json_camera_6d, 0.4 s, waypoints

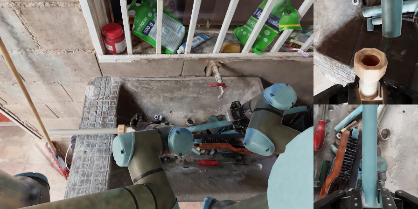R 318 74 810, -7 30 95, -19 -94 29, 26. L -103 102 747, -52 3 85, 2 100 -2, 32. Camera 892, 2 -53 -85
{"right": {"position": [0.318, 0.074, 0.810], "rotation": [-0.980, 0.161, -0.119, -0.189, -0.939, 0.288], "gripper": 0.026}, "left": {"position": [-0.103, 0.102, 0.747], "rotation": [0.851, -0.005, 0.525, 0.020, 1.000, -0.022], "gripper": 0.032}}

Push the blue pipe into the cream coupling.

{"right": {"position": [0.324, 0.037, 0.799], "rotation": [-0.976, 0.177, -0.124, -0.204, -0.943, 0.262], "gripper": 0.000}, "left": {"position": [-0.103, 0.102, 0.747], "rotation": [0.851, -0.006, 0.525, 0.020, 1.000, -0.022], "gripper": 0.000}}
